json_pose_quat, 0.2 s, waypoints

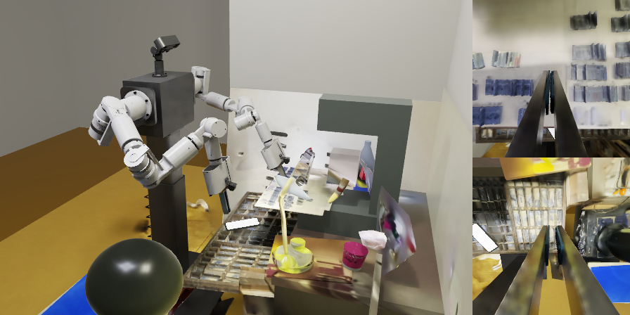R 444 -348 42, 21 -1 -98, -1 -100 0, 8. L 577 35 19, 45 0 -89, -1 -100 0, 1. Camera 939 -1617 742, -32 88 -34, 94 34 0
{"right": {"position": [0.444, -0.348, 0.042], "rotation": [0.003, 0.994, -0.004, 0.105], "gripper": 0.008}, "left": {"position": [0.577, 0.035, 0.019], "rotation": [0.001, 0.973, -0.002, 0.231], "gripper": 0.001}}

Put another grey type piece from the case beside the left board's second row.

{"right": {"position": [0.444, -0.346, 0.043], "rotation": [0.001, 0.994, -0.003, 0.105], "gripper": 0.006}, "left": {"position": [0.578, 0.035, 0.018], "rotation": [0.004, 0.974, -0.005, 0.228], "gripper": 0.000}}
